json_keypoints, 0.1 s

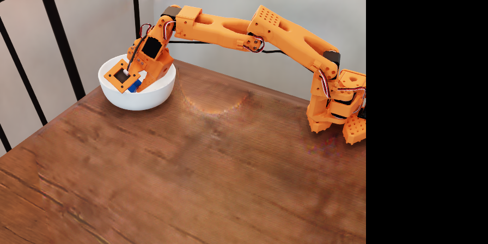R 345 76 32, 43 8 -90, -90 11 -42, 18. Camera -97 634 485, 41 -68 -61, -86 -52 0
{"arm": {"points": [293.2, 65.8, 140.0, 362.0, 73.9, 40.1, 328.0, 78.0, 24.2]}}

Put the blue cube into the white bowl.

{"arm": {"points": [293.1, 65.3, 132.8, 353.8, 74.2, 29.2, 335.8, 76.4, 20.8]}}
